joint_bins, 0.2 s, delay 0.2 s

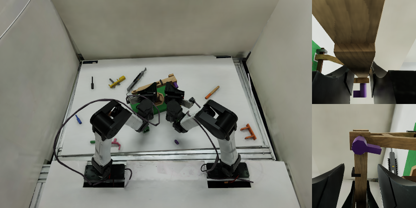R joints 48 115 48 68 58 89, 410 -30 169, 99 -16 1, 1 -2 -100, 56. L joints -42 114 42 72 -43 -91, 422 53 167, 100 3 1, -2 2 100, 24. Camera -191 23 964, 53 2 -85, -1 -100 -3

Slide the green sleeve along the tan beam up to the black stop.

124 133 136 125 122 128 192 128 128 128 128 128 128 0
